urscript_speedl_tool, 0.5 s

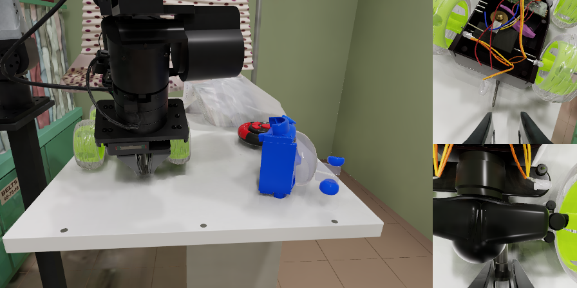R -94 175 375, -13 89 44, 97 1 25, 14. L -173 134 583, 26 72 -65, -84 -17 -52, 21. Camera 195, 1 36 93, 100 -3 0

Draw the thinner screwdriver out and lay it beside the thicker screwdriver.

speedl(in_tool([0.000, 0.000, 0.000, 0.00, 0.00, 0.00]), a=5) # right
rq_move(255) # right
speedl(in_tool([-0.010, -0.001, 0.020, 0.00, 0.00, 0.22]), a=5) # left
rq_move(202) # left
